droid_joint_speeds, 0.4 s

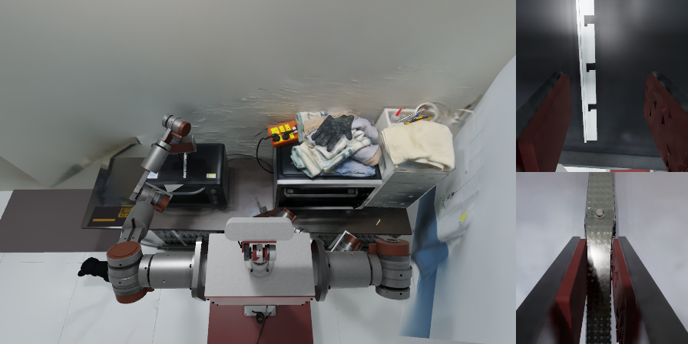R joints 119 -93 -144 -56 3 43 35, 446 -18 21, 55 25 -80, 36 -93 -5, 11. L joints -139 -80 125 -72 -33 108 -35, 626 386 358, 1 0 -100, 9 -100 0, 34. Camera -156 -1 1618, 48 0 -88, 0 -100 -1

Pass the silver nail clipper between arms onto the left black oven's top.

[-0.01, 0.01, 0.01, -0.08, 0.00, 0.07, -0.01, 1.00, 0.01, -0.03, -0.02, -0.05, -0.01, 0.06, -0.13, 0.50]
